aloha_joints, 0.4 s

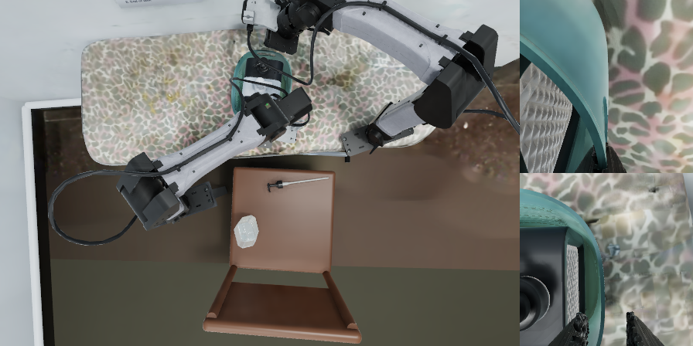R joints 30 90 77 -53 -13 -29, 302 -93 176, 23 39 -89, 87 -48 2, 20. L joints -74 106 82 -69 -14 42, 131 10 100, 21 13 -97, -88 46 -13, 3. Camera -6 0 849, 2 6 -100, -34 -94 -6
[-1.288, 1.848, 1.423, -1.207, -0.244, 0.733, 0.03, 0.527, 1.574, 1.343, -0.920, -0.221, -0.509, 0.22]

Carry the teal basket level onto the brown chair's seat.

[-1.287, 1.848, 1.426, -1.240, -0.211, 0.737, 0.00, 0.539, 1.777, 1.395, -0.955, -0.223, -0.536, 0.21]
